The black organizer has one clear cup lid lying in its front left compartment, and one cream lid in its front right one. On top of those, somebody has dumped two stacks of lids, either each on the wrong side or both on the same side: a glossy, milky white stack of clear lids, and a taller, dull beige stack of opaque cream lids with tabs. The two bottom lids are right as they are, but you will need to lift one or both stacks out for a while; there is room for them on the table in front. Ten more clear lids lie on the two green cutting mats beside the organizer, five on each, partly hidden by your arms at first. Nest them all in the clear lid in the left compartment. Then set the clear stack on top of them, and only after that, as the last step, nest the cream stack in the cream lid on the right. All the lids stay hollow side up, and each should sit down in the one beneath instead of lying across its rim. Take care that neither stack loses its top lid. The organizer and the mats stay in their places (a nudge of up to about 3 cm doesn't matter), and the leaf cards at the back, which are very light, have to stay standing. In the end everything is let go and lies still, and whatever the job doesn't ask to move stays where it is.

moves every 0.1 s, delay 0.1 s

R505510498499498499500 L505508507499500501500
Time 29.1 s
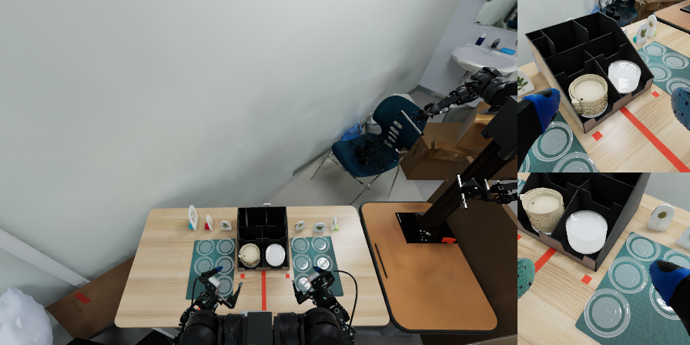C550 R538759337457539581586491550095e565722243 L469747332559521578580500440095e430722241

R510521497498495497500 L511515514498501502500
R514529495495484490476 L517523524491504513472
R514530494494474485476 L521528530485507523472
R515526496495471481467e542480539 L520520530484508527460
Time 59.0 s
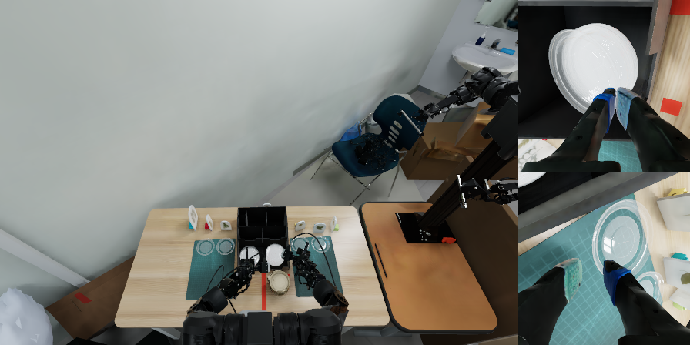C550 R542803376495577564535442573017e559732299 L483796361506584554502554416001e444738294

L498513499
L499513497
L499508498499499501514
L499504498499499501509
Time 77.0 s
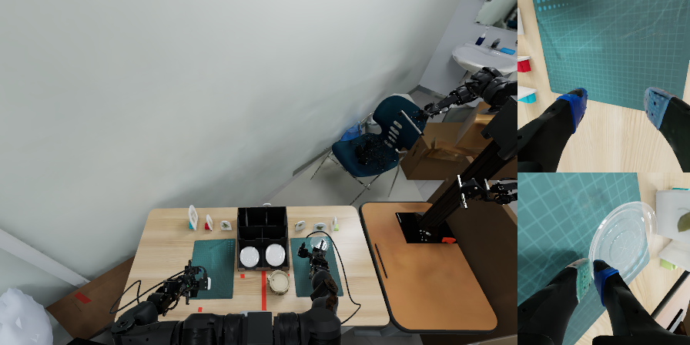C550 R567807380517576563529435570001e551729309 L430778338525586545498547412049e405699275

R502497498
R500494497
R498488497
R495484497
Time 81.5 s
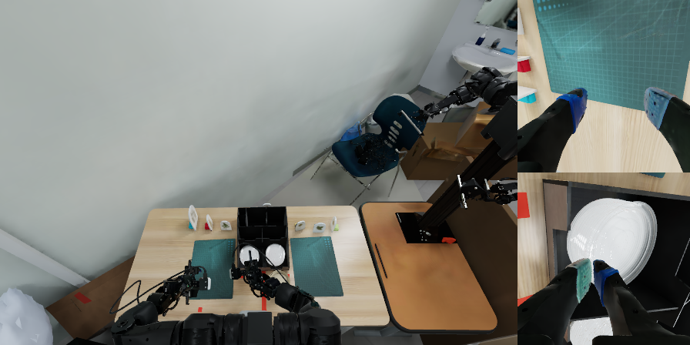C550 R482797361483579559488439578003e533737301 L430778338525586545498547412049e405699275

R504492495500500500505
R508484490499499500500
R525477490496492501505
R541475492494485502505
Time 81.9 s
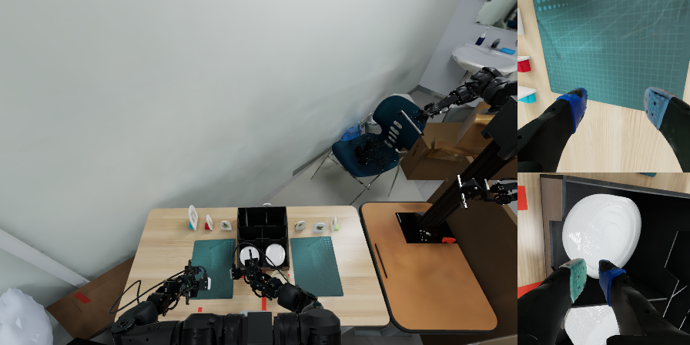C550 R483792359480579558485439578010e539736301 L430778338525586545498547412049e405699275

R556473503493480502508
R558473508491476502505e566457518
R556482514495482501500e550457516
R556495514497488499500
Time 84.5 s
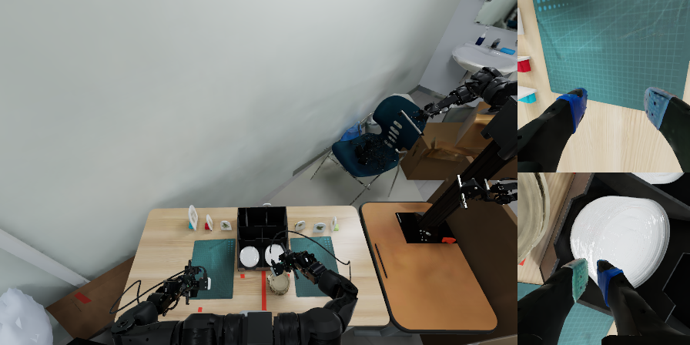C550 R518790362462586533458452577006e568723304 L430778338525586545498547412049e405699275

R484451482502507502495
R478453474500510502495
R463463479501510501496
R453474486502511501500
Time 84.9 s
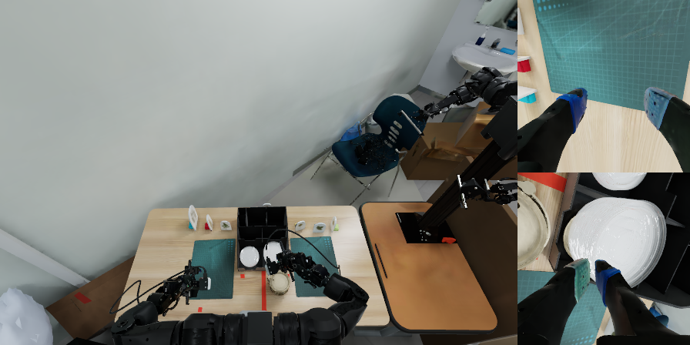C550 R513772355468586539469451582003e571721301 L430778338525586545498547412049e405699275

R443493498501511502500
R440508506499510502500e449514526
R451521516499509500498e451505526
R459525524501505499498
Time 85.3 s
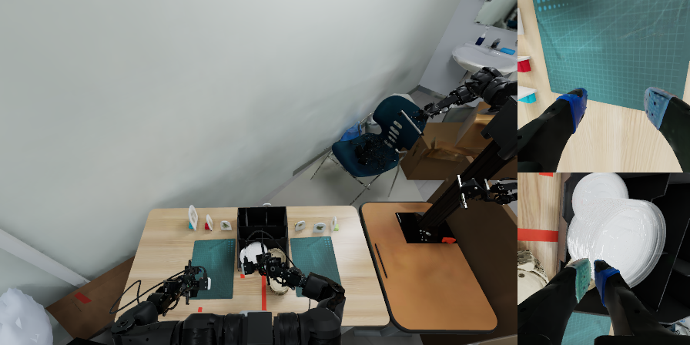C550 R491771354472586544483451585002e556728307 L430778338525586545498547412049e405699275

R476524520
R489521512
R498511507
R501503504
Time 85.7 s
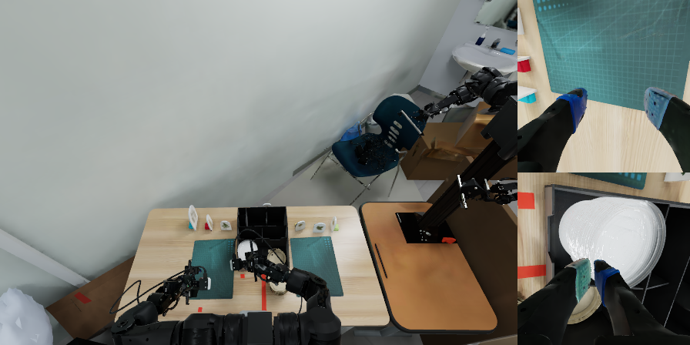C550 R482780361475586545486451586002e543729311 L430778338525586545498547412049e405699275

R498498501
R498498500
hold
hold
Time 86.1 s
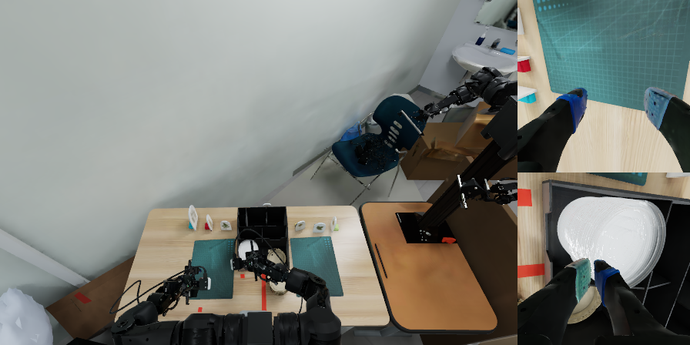C550 R482780361475586545486451586002e543729311 L430778338525586545498547412049e405699275

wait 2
R502505502505500501498
R504510503510500502498
R505517498506500500498
R504522494
R501516497e494510489
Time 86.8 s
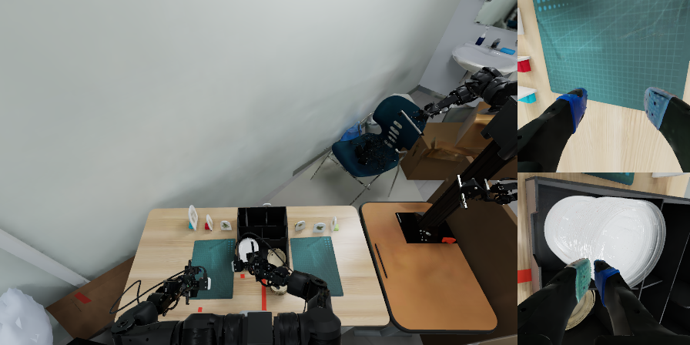C550 R483783363473580554487442580002e544730310 L430778338525586545498547412049e405699275

R500512498e494510488
R500509495498501501515
R501505497499501500515
R501503497499500500511
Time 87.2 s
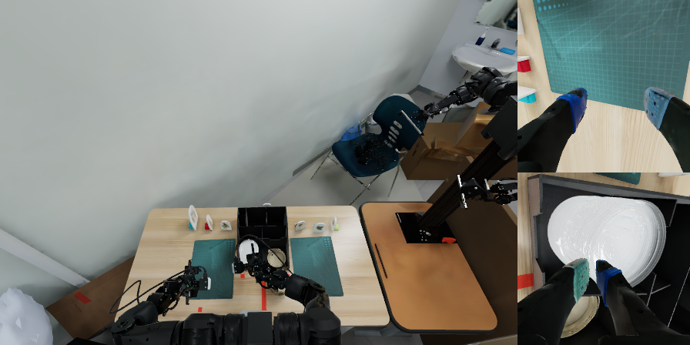C550 R483786363474580555487441580010e543732307 L430778338525586545498547412049e405699275

R501503497
R501496497
R501490497
R500486502
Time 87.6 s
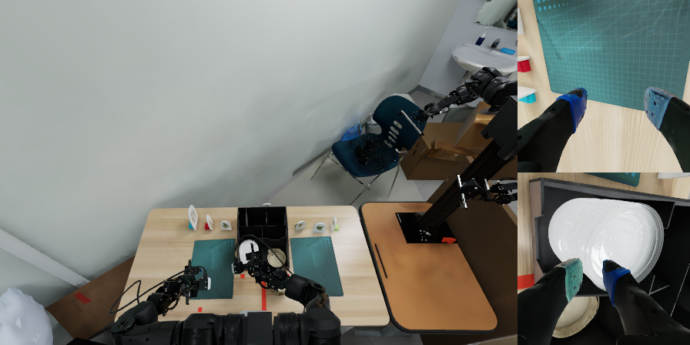C550 R482784362473579554487441580016e543732307 L430778338525586545498547412049e405699275

R501487506
R499492519
R496496531
R496505531
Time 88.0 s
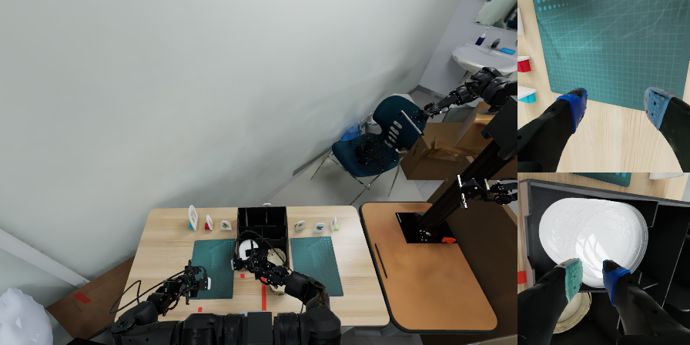C550 R481781366473580553487442580016e541731309 L430778338525586545498547412049e405699275

R497512527
R501515514
R503513505
R503504500
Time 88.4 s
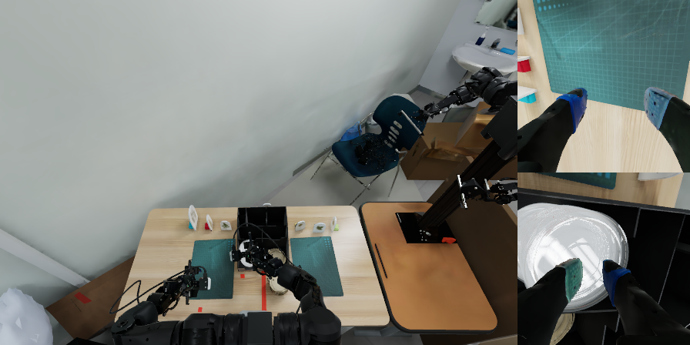C550 R479784375472579554487441580016e535728313 L430778338525586545498547412049e405699275

R504496499
R506487493
R510480490
R521484473496504500500
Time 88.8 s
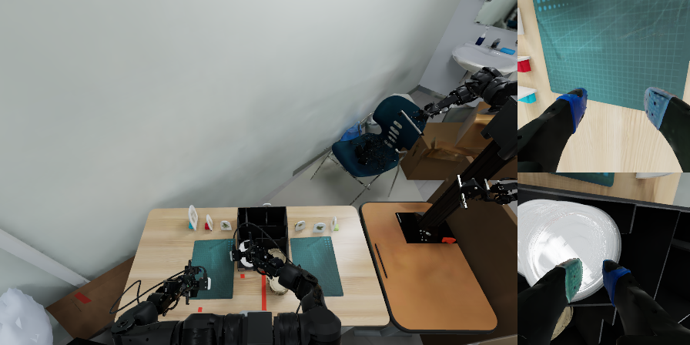C550 R481780374473580554487441580016e538728312 L430778338525586545498547412049e405699275

R530493455492506500500
R537503444487509500507
R540507441485513500507e537508471
R541509440485513501505e537503470
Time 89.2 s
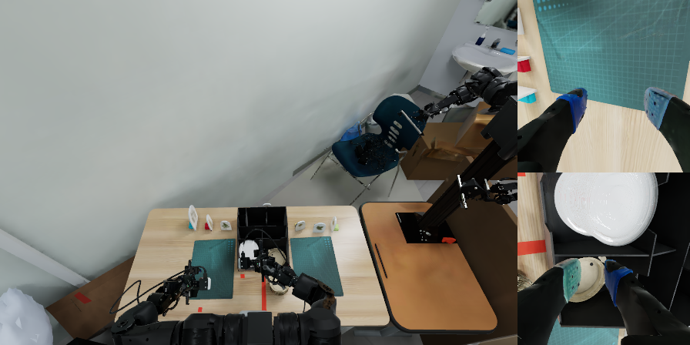C550 R494778357480586546497452588020e551732304 L430778338525586545498547412049e405699275

R542509441486512500500
R539510445489508500500
R534509452494505501500
R524510466496502501500
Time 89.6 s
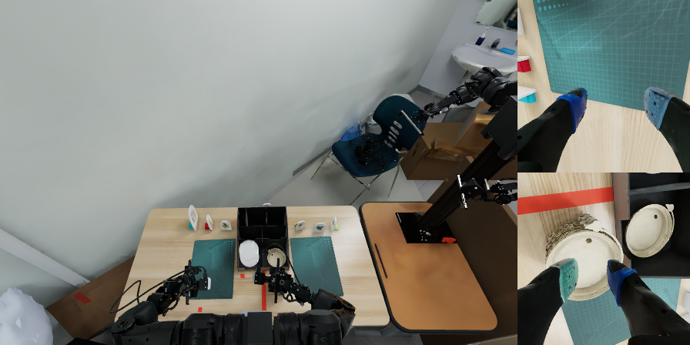C550 R511782336486593534510467594023e565732292 L430778338525586545498547412049e405699275

R514509477
R506505490
R503503494
R501501498
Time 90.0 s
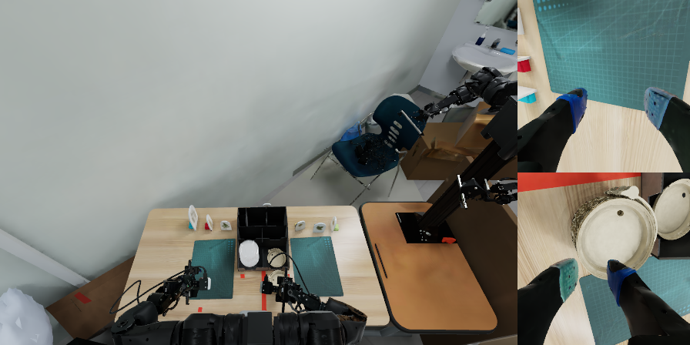C550 R516784329486594532512469594023e571729286 L430778338525586545498547412049e405699275

R501501498
R501501498
R501501498
R501501498
R500501498
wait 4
L505496504
L510492508
L529490520501499500490
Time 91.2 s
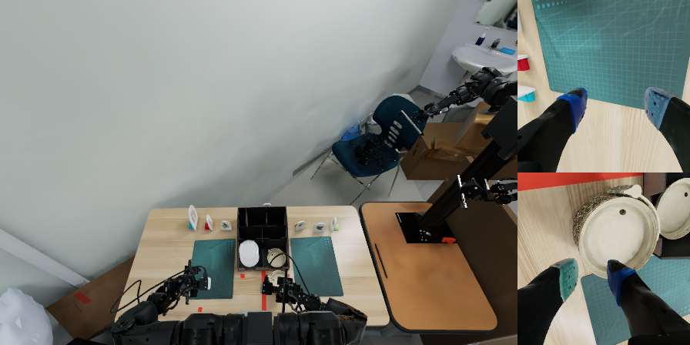C550 R516784328486594532511469595023e571729286 L430777339524586545498546411049e405700276

L543491530501498501490
L556490536501497501470
L556489539502495503476
L558489539502495503471
